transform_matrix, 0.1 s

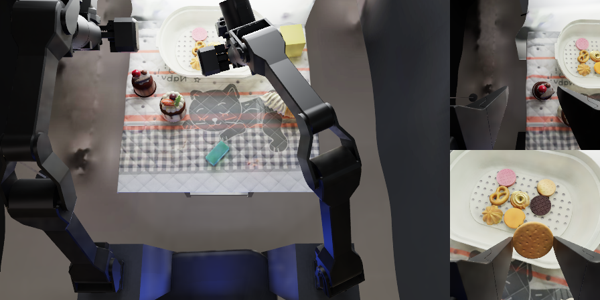R 511 -36 111, 49 16 -86, 28 -96 -2, 38. L 473 247 229, 49 0 -87, 1 -100 0, 56. Camera 27 -4 862, 31 -1 -95, -1 -100 1
right matrix: 0.828 0.281 0.486 0.511 0.234 -0.960 0.157 -0.036 0.510 -0.016 -0.860 0.111; gripper: 0.038
left matrix: 0.872 0.005 0.490 0.473 0.007 -1.000 -0.001 0.247 0.490 0.004 -0.872 0.229; gripper: 0.056

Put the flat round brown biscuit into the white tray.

right matrix: 0.862 0.240 0.447 0.544 0.212 -0.971 0.114 -0.036 0.461 -0.004 -0.887 0.058; gripper: 0.032
left matrix: 0.872 0.007 0.490 0.473 0.008 -1.000 0.000 0.247 0.490 0.004 -0.872 0.228
